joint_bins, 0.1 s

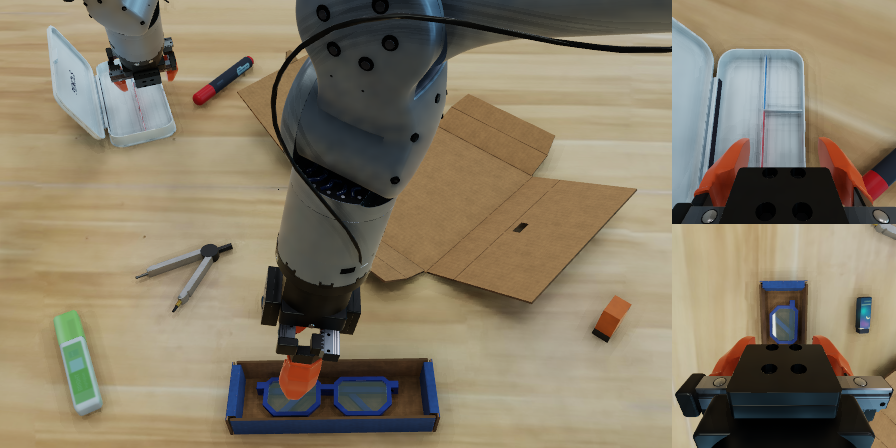R joints 64 132 -115 63 6 -28, 203 68 85, -1 21 -98, 100 4 0, 55. L joints -13 152 -136 43 22 -32, 686 330 31, 54 24 -81, 40 -91 0, 57. Camera -62 19 521, 69 4 -72, 4 -100 -1

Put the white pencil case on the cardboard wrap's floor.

128 128 128 128 128 128 157 128 128 129 127 128 128 164
